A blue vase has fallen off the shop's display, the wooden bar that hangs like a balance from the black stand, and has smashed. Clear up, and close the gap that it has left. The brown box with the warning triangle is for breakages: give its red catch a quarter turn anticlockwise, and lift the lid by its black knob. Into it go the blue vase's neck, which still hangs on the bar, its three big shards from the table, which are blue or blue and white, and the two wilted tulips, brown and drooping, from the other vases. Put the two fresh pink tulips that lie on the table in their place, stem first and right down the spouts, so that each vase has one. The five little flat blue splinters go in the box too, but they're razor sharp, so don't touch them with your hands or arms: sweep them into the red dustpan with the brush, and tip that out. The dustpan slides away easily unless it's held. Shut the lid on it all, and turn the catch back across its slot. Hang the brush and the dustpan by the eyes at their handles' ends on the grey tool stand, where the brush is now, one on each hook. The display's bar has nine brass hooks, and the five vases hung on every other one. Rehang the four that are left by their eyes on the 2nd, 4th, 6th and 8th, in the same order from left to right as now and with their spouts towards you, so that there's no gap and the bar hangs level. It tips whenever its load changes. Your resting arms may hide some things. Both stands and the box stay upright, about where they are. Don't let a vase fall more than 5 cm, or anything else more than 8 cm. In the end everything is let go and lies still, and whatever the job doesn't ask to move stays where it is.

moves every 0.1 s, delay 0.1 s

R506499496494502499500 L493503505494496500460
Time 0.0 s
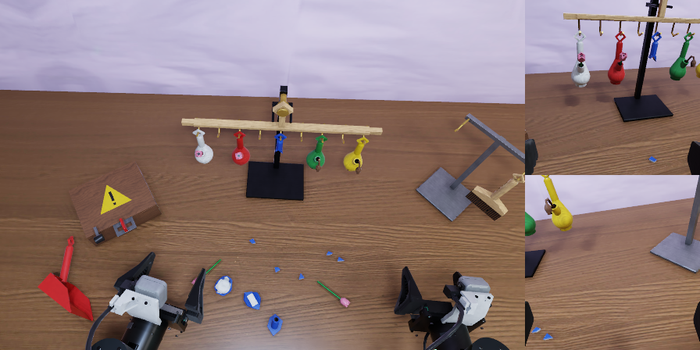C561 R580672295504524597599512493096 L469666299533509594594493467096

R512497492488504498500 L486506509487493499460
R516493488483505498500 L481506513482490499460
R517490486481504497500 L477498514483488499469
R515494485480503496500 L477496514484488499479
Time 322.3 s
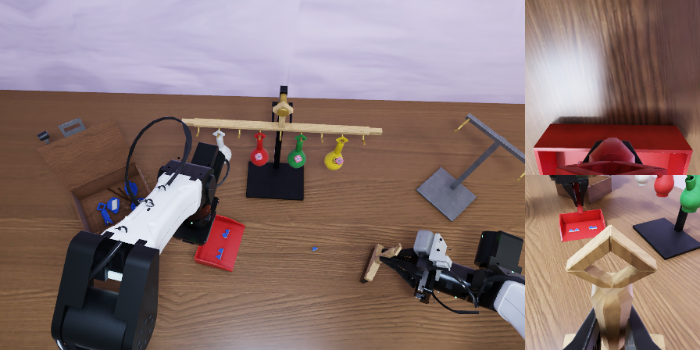C561 R557680305412527540542502591014 L470702325490599503526500597014

R465515523501489499490 L500503499
R468513525503490498490 L500503499
R470511527505490498490 L500503499
R479513524506494498490 L499503499
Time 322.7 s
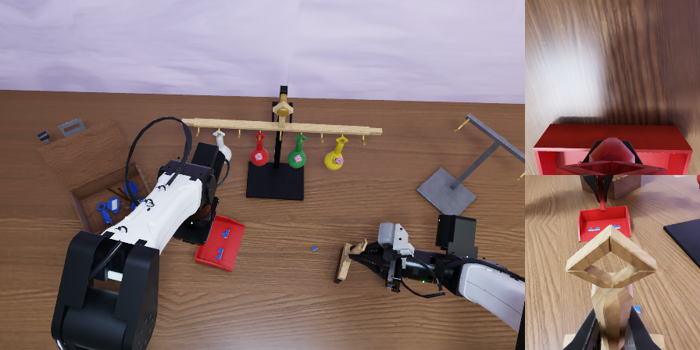C561 R546687310407527525528506596014 L470702325490599503526500597014

R487516518506497498490 L499503499
R495516512505499498490 L500503499
R498514509505500498490 L500503499
R499508507505500499490 L500503499
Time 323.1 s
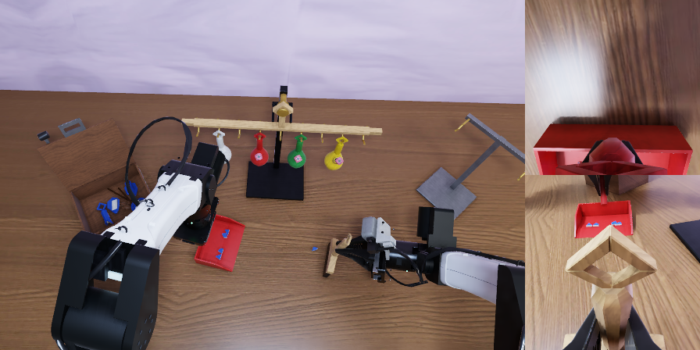C561 R543692313407527523525505597014 L470702325490599503526500597014

R499503506505500499490 L500503499
R499502504504500499490 L499503499
R498502502 L499503499
R498502501 L500503499
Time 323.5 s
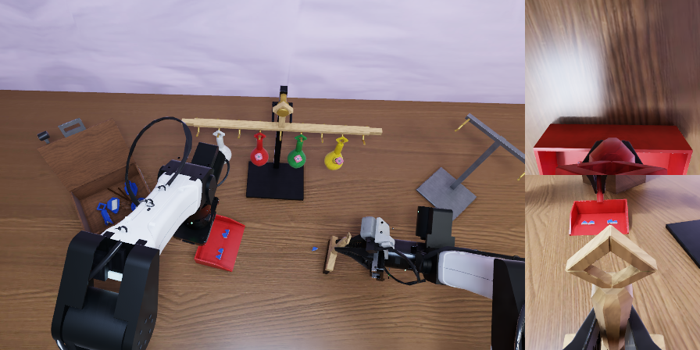C561 R543693314407527524525502597014 L470702325490599503526500597014

R498502501 L500503499
R491503503 L499503499
R484503506 L500503499
R479503507 L500503499
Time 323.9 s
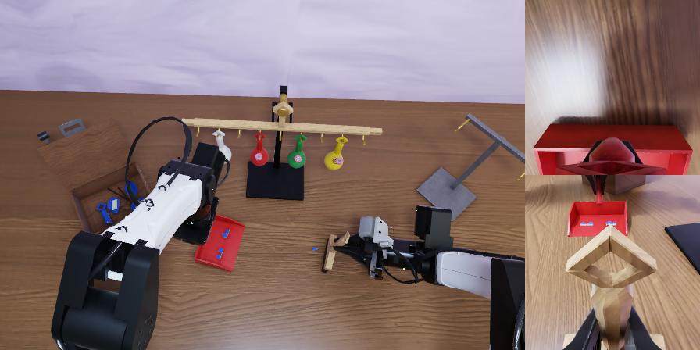C561 R540693314406526523524501597014 L470702325490599503526500597014

R478502508 L500503499
R479501509499503498490 L500503499
R479500509499503498490 L499503499
R479500509500504498490 L499503499
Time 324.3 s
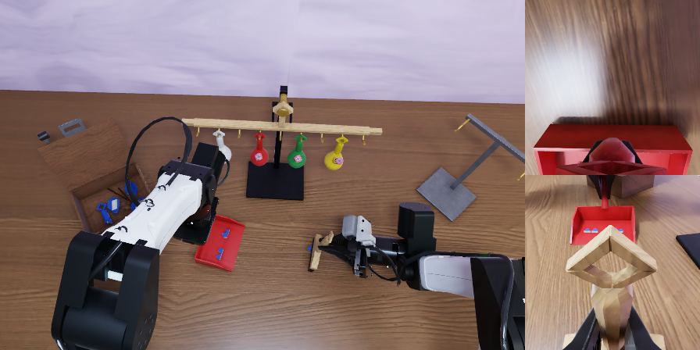C561 R532693315406527521522501598014 L470702325490599503526500597014

R479501508500504499490 L500503499
R478502508500504499490 L500503499
R478501509500504499490 L500503499
R478500509500504499490 L500503499
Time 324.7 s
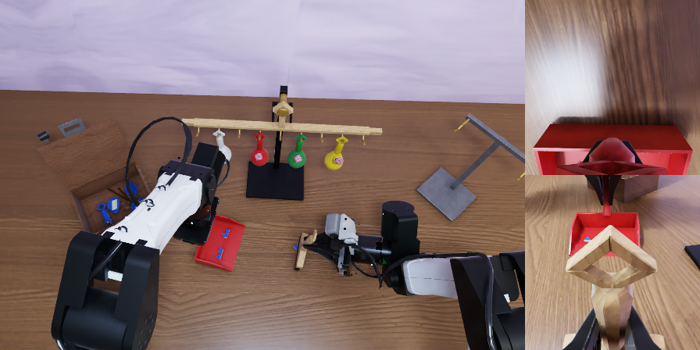C561 R524693316406527521522501598014 L470702325490599503526500597014

R479500509500504499490 L500503499
R479500510500504499490 L499503499
R478500511500504499490 L500503499
R477500511499505499490 L500503499
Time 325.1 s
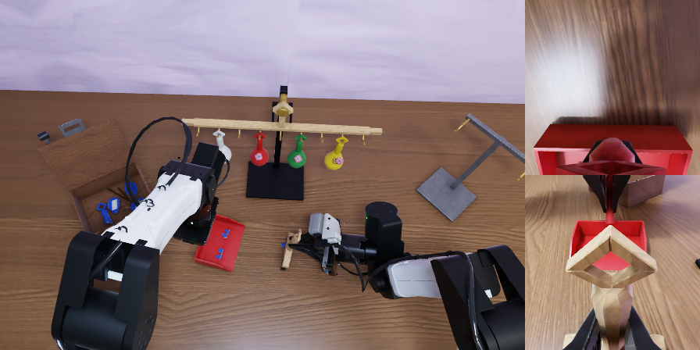C561 R517693316406527520521500598014 L470702325489599503526500597014

R477500511499505499490 L499503499
R478500511500505499490 L500503499
R478500512500505499490 L500503499
R478500512500504499490 L500503499
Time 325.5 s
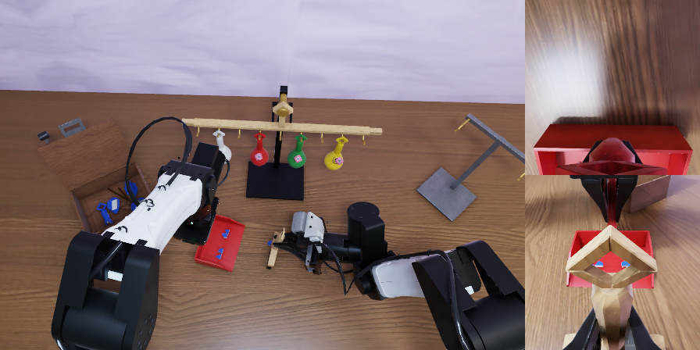C561 R509693317406527521522501598014 L470702325489599503526500597014

R477500512500504499490 L499503499
R477501512500504499490 L500503499
R477500511500504499490 L500503499
R478500511500505499490 L500503499
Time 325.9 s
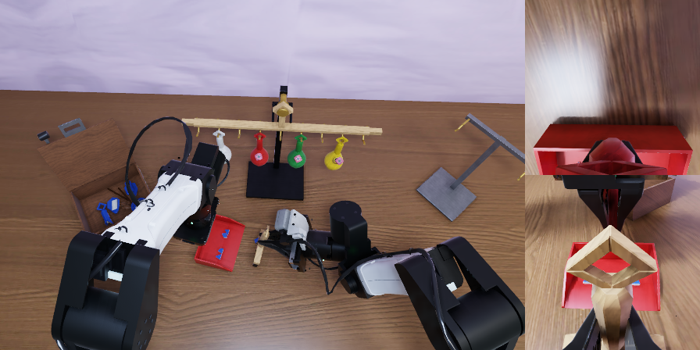C561 R501693318406528521521500598014 L470702325489599503526500597014

R478500511500505499490 L500503499
R480499512500504499490 L500503499
R480499512500504499490 L500503499
R488499511500504500490 L500503499
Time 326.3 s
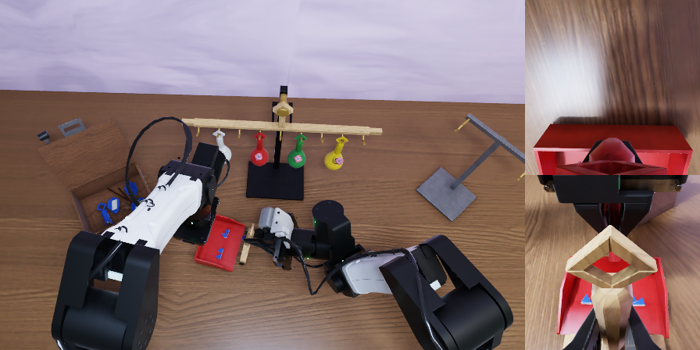C561 R494693319406528521522500598014 L470702325489599503526500597014

R489499510500504500490 L500503499
R489499510500504499490 L500503499
R487498510500503499490 L500503499
R490499509500503499490 L500503499
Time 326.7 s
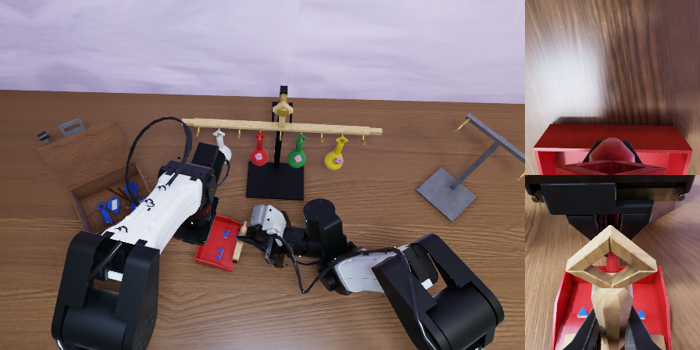C561 R491693321407528522523501597014 L470702325489599503526500597014

R492499508 L500503499
R492500508 L499503499
R490500509 L499503499
R489500508 L500503499
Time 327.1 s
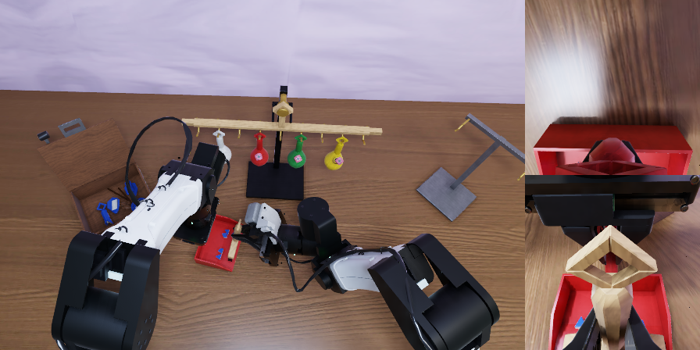C561 R489693321407528522523501597014 L470702325489599503526500597014

R491500507 L500503499
R494501506 L500503499
R497501506 L499503499
R498501506 L500503499
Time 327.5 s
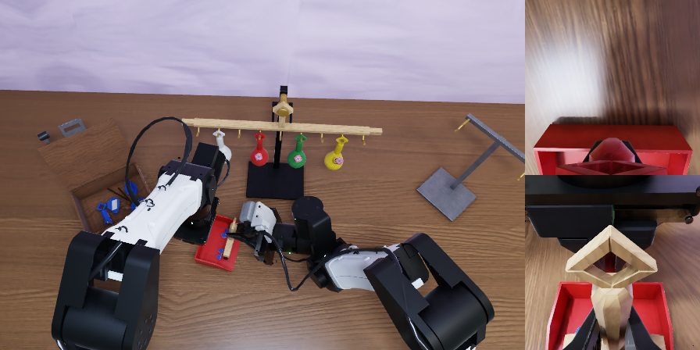C561 R487692322407528522523501597014 L470702325489599503526500597014

R498501506 L500503499
R498501506 L500503499
R498501505 L500503499
R500501503 L500503499
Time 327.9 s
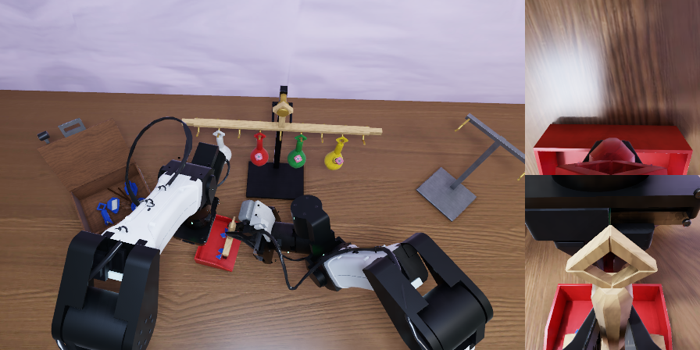C561 R486692323407528523524501597014 L470702325489599503526500597014

R500501502 L500503499
R501501502 L500503499
R501501501 L499503499
R501501501 L499503499
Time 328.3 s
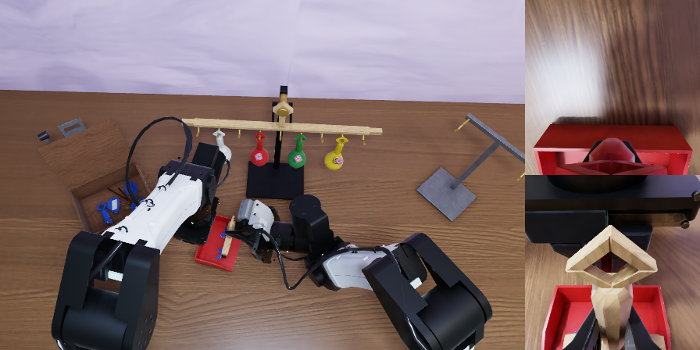C561 R486692323407529523524501597014 L470702325489599503526500597014

L500503499
L500503499
L500503499
L500503499
L500503499
L499503499
L500503499
L500503499
L500503499
L500503499
L500503499
R501492500 L500503499
R500484499 L500503499
R512478498500502500490 L500503499
R524474497501503500490 L500503499
R535474493502503501490 L500503499
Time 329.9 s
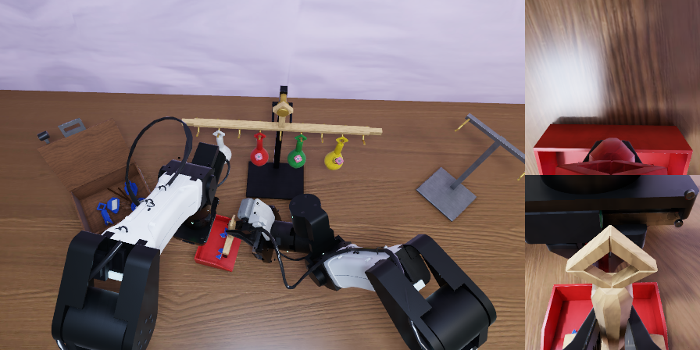C561 R489691323409531525527502596014 L470702325489599503526500597014

R543475493503503502490 L500503499
R542475492504502503490 L500503499
R539471490507501505490 L500503499
R537469488508499506490 L500503499
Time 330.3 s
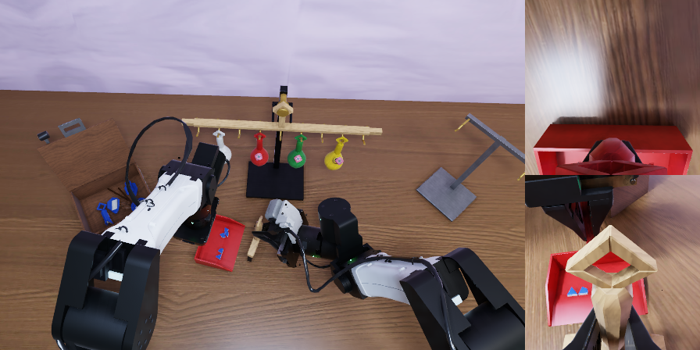C561 R504691322413536533537506593014 L470702325489599503526500597014

R536470487508498506490 L500503499
R535467489509498506490 L500503499
R535467488510497505490 L500503499
R534469487509497505490 L500503499
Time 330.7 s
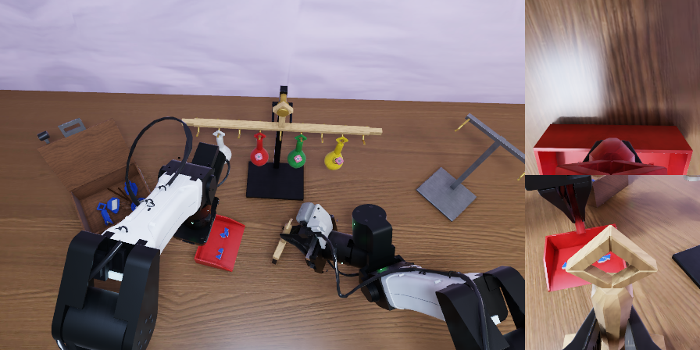C561 R519689320415535539544506590014 L470702325489599503526500597014

R535472485509497504490 L499503499
R536474484508496504490 L499503499
R535475484508496504490 L500503499
R533475484508496504490 L500503499
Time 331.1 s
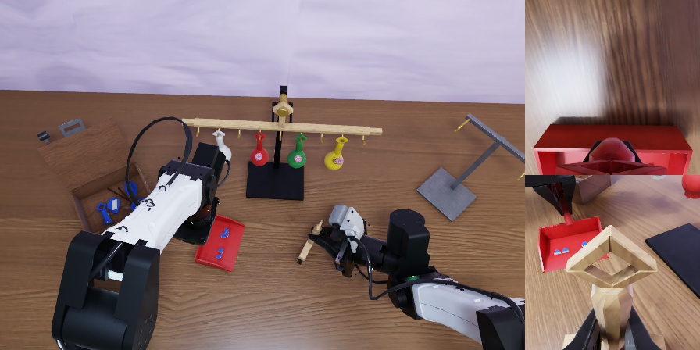C561 R533685318418534545550505587014 L470702325489599503526500597014

R529477483508495503490 L500503499
R523479482507494503490 L500503499
R518480483507494503490 L500503499
R509483484507493503490 L500503499
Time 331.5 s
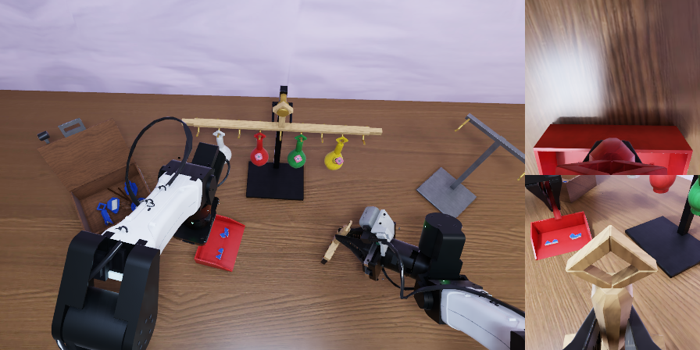C561 R544683317420534549553504584014 L470702325489599503526500597014

R506483485507493504490 L500503499
R505483487507493504490 L500503499
R505482488507493504490 L500503499
R504481489508494503490 L500503499
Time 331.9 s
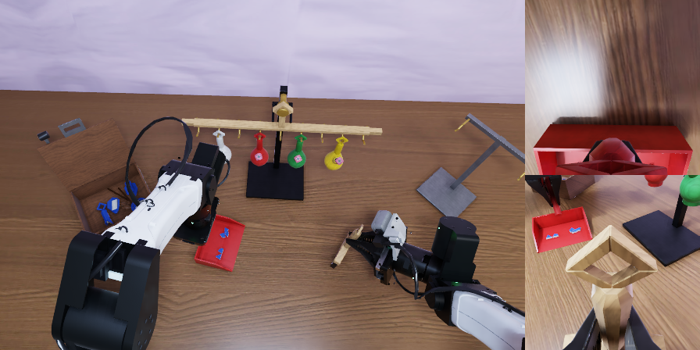C561 R549684315420534549554506584014 L470702325489599503526500597014

R503479491508494503490 L500503499
R503478492509494503490 L500503499
R503478493509494503490 L500503499
R501478494509494503490 L499503499
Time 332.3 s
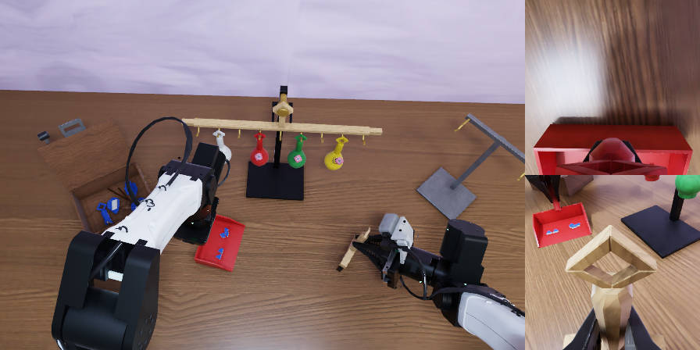C561 R551684313420535549555507584014 L470702325489599503526500597014

R498477495510493503490 L500503499
R496476497510493504490 L500503499
R496476498511493504490 L500503499
R496475499511494504490 L500503499
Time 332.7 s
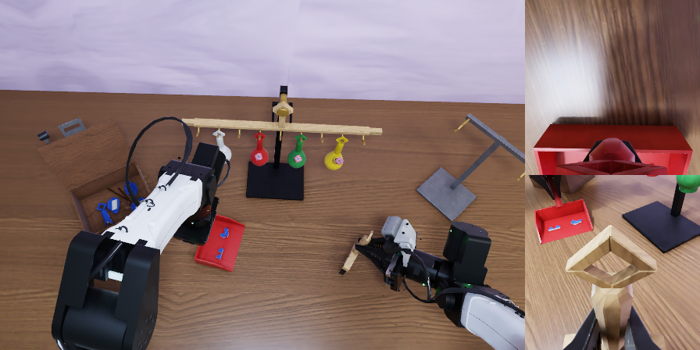C561 R552684312420535549554507584014 L470702325489599503526500597014

R496476499511494503490 L499503499
R496478500510495503490 L500503499
R497483500507496502490 L500503499
R498491499504497502490 L500503499
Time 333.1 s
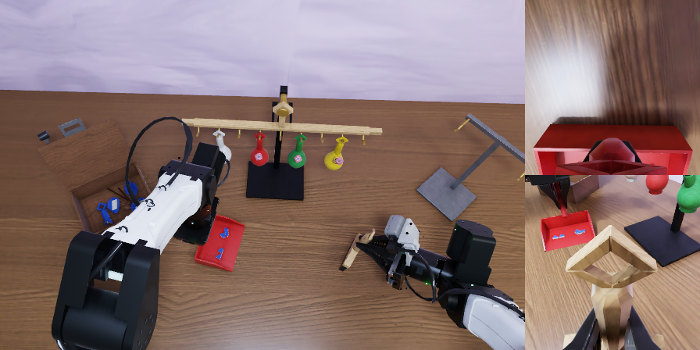C561 R551679312417529548551502586014 L470702325489599503526500597014

R499497499 L500503499
L500503499
L500503499
R500502500 L500503499
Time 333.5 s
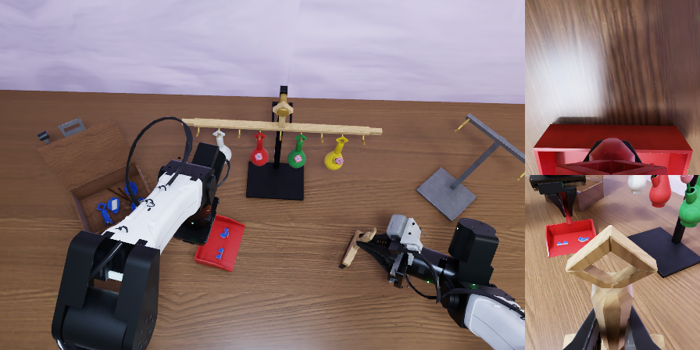C561 R551678312416527547549500587014 L470702325489599503526500597014

R500502500 L500503499
R500502500 L500503499
R500502500 L500503499
R500502500 L500503499
R500502500 L499503499
R500502500 L500503499
R500502500 L500503499
R500502500 L500503499
R500502500 L500503499
R500502500 L500503499
R500502500 L500503499
L500503499
L500503499
R509500502499508500490 L495497500497499493490
R517498504498515500490 L492491501496499487490
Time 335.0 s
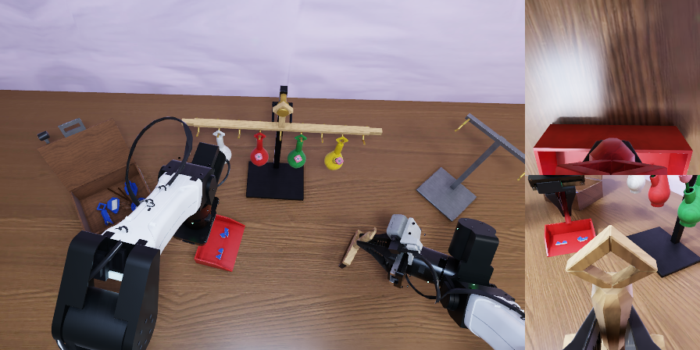C561 R551678312417528548550500586014 L470702325489599503526500597014

R524496506497521500490 L483481501497497487490
R528491510499524499490 L474472501498496489490
R522491510500519499490 L482472501500498492490
R520494509499517500490 L483466502503498495490
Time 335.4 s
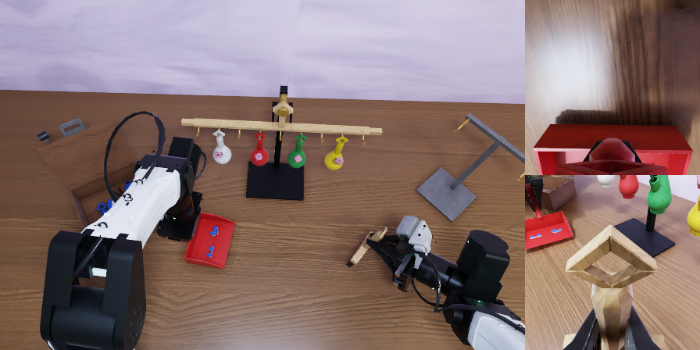C561 R558677313428530563566502575014 L462700326497600497518504598014

R520495508499517500490 L480461502504498496490
R521495507499518500490 L474454504506496497490
R522494507499519500490 L467448506508494498490
R523493508499519500490 L466448505508494499490
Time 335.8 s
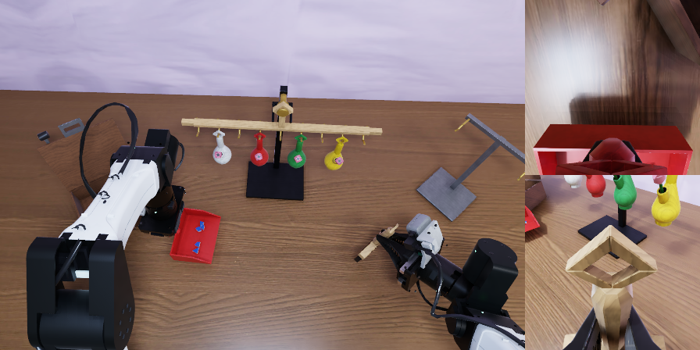C561 R563676315439531573577503564014 L453694327498600497513503599014

R524494508499520500490 L467450502507495500490
R524494508499520500490 L466453501506495501490
R523495507499520499490 L464455500506495501490
R523494507500519499490 L462455500507495502490
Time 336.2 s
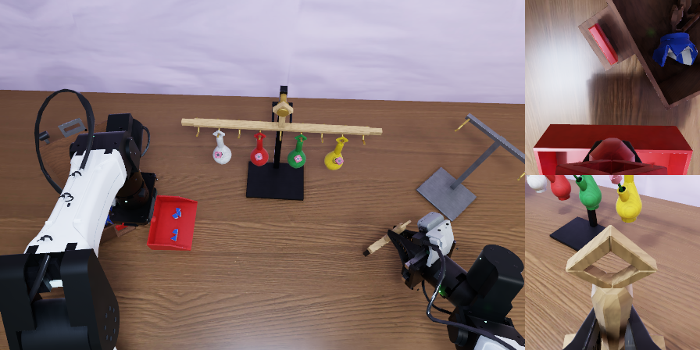C561 R569675317453533582587504549014 L442685329497600500504500600014

R523495506499519499490 L460458500507494502490
R523496506499520500490 L459461500507494502490
R523496505499520500490 L459464500507494503490
R523497505498520500490 L458470501506494503490
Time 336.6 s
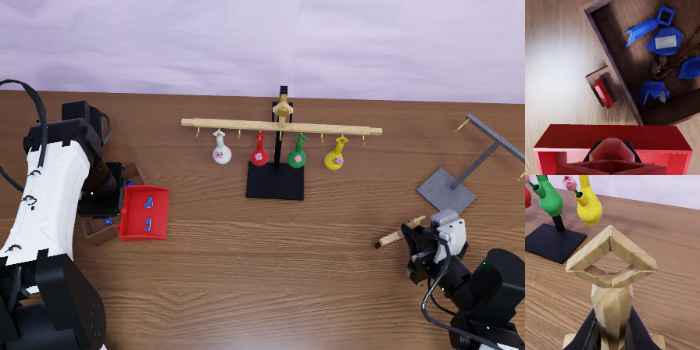C561 R575673318469534589595503532014 L429677330494600504494496600014

R523497505498519500490 L457477501506493503490
R523496505498519500490 L456482502505493503490
R523494505499520500490 L455488502505493503490
R523491506500520499490 L455490503505493503490
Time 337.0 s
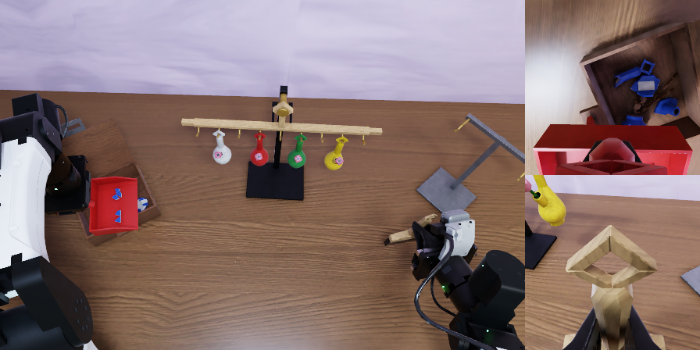C561 R581675319485538591599504515014 L414673330491599506484492598014

R524488507501520499490 L455491504506494503490
R526486508501521499490 L454492506506493505490
R528483509501523499490 L453493507506493507490
R525482509502520498490 L461493508506494507490
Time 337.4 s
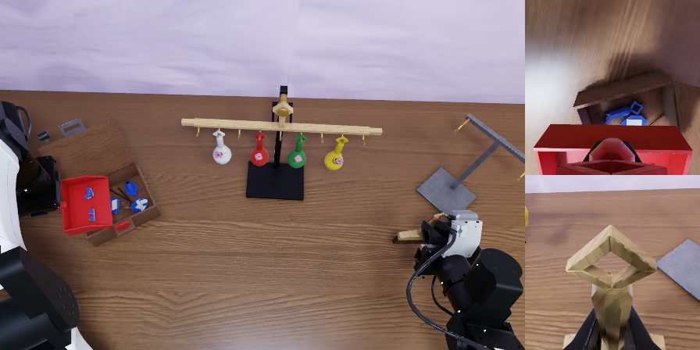C561 R587675320501541591600504497014 L401675330487599506475491596014

R528483508502522498490 L477498509504496513490
R531485508501524499490 L491504509501497518490
R533486508500527499490 L500503508498497521490
R535485508500529499490 L505496510498498522490
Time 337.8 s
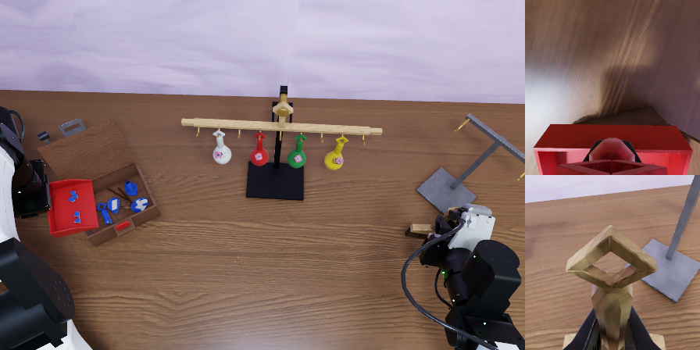C561 R594672322520542589597502477014 L397681330476597500473493596014

R536484507500530498490 L502484512499497523490
R537485506500530498490 L499482508498495523490
R537485505500530498490 L499481505496495522490
R536486504500531498490 L501482504494495521490
